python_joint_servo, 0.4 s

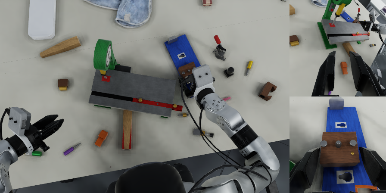R joints -22 -55 19 -7 63 25 -16, 356 -200 25, 85 15 -51, 16 -99 -2, 62. L joints -13 74 26 -6 -64 60 -59, 266 202 160, 46 -78 -41, -66 -62 43, 21. Camera 81 8 926, 25 -5 -97, -21 -98 0
right.servo_j([-0.387, -0.953, 0.340, -0.130, 1.100, 0.436, -0.272])
right.gripper.move(0.062)
left.servo_j([-0.235, 1.288, 0.452, -0.097, -1.124, 1.041, -1.028])
left.gripper.move(0.021)

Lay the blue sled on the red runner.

right.servo_j([-0.400, -0.944, 0.351, -0.115, 1.077, 0.429, -0.258])
right.gripper.move(0.010)
